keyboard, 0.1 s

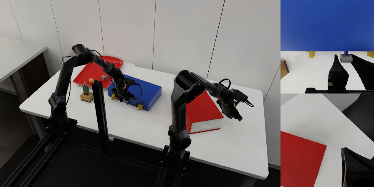R 458 837 846, 43 87 26, 51 0 -86, 0. L -85 948 1081, 10 98 20, 88 0 -47, 39. Camera 991, 0 63 77, 100 -1 0

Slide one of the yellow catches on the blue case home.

L> a5 r1 s9
